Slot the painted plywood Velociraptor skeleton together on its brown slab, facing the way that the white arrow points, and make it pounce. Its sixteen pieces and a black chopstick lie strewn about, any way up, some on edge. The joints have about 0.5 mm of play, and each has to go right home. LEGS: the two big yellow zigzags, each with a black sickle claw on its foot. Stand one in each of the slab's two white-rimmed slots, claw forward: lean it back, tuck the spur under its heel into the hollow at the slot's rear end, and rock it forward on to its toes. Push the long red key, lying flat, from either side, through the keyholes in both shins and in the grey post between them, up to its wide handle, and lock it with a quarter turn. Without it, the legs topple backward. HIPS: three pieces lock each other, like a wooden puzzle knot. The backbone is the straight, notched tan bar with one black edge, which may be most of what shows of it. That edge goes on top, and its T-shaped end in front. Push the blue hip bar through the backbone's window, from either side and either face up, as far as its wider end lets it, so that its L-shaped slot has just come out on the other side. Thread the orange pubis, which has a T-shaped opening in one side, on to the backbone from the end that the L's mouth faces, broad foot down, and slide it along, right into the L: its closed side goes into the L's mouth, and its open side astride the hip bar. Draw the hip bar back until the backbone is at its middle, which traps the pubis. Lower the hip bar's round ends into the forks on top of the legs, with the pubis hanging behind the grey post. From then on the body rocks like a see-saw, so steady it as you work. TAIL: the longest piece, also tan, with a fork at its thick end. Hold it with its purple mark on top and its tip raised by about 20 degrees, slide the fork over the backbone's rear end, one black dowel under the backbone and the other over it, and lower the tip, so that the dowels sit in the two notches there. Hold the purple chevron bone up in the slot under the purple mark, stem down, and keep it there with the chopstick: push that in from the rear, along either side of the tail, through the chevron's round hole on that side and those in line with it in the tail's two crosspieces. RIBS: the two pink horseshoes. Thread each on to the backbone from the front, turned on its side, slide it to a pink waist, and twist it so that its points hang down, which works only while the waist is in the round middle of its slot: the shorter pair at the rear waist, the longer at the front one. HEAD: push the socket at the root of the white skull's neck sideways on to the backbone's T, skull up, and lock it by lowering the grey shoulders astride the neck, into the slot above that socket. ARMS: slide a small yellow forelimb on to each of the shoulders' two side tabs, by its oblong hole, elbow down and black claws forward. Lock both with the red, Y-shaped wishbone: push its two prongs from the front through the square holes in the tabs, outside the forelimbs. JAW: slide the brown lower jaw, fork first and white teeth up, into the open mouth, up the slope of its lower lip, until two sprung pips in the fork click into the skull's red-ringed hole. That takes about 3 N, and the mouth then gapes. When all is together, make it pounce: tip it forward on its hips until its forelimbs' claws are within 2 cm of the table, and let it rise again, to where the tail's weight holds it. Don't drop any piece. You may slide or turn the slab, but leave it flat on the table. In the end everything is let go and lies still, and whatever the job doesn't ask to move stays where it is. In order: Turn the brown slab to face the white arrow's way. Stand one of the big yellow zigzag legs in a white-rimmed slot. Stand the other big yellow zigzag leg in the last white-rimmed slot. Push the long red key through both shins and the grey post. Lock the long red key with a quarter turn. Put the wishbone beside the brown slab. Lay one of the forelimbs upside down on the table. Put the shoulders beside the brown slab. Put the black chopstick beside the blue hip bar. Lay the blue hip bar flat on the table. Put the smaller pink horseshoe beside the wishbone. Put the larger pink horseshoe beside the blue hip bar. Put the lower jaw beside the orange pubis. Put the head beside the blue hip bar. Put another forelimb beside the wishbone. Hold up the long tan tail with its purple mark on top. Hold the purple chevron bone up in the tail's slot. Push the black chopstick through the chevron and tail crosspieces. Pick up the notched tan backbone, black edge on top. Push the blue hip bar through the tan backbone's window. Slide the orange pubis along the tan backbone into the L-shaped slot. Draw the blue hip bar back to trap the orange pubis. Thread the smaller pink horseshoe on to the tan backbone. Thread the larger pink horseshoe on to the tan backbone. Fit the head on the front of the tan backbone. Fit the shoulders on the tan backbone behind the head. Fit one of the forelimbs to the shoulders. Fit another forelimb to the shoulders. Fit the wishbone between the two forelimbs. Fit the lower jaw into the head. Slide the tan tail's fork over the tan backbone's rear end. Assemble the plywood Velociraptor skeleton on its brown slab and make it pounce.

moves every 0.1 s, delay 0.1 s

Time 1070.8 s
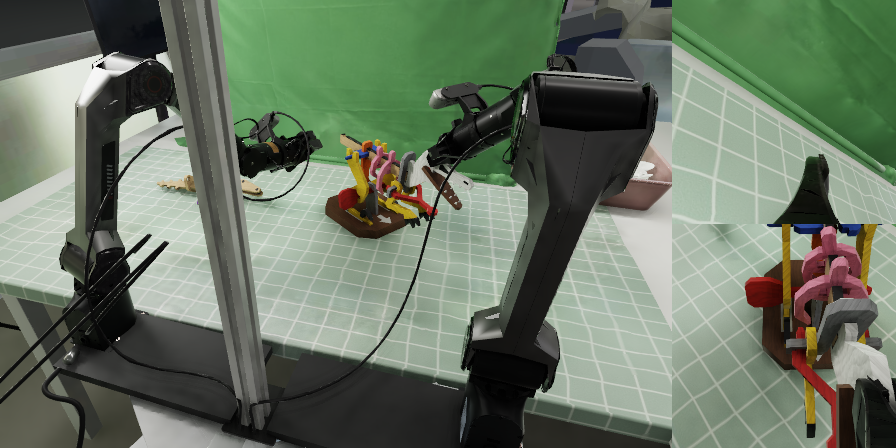C533 R544583435456566561581500559008 L485599489556522580569434470043

L482495510509502523500
L482495510509503523500
L481494510508503522500
L481494510508504522500
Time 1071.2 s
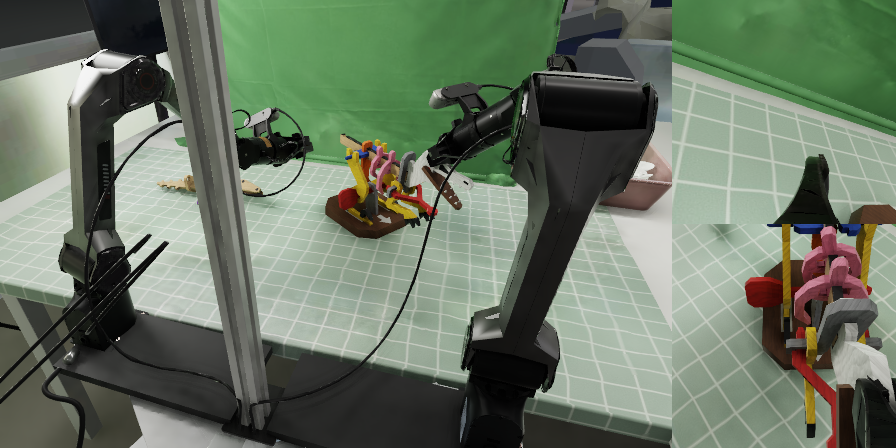C533 R544583435456566561581500559008 L479601492552530580582457463043

L480493509508504523500
L480494508507505523500
L479494507507505523500
L479494507506505523500
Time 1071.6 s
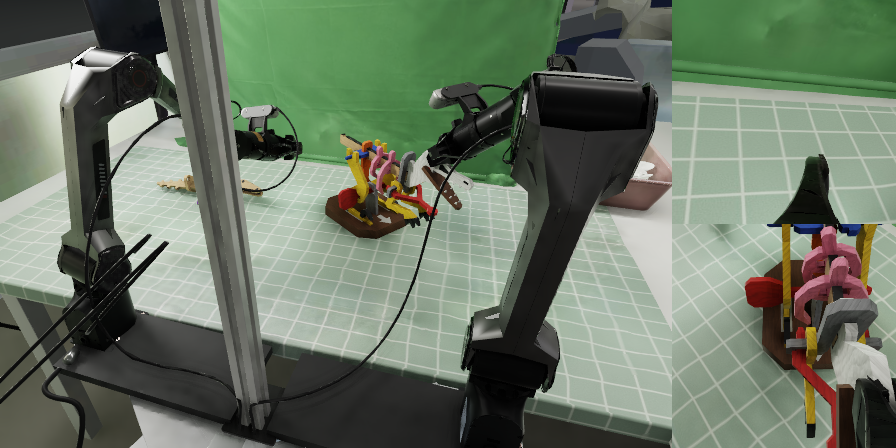C533 R544583435456566561581500559008 L473601494547538580588482457043

L479493506506505523500
L478493506506506523500
L477493505506506523500
L476493505505506522500
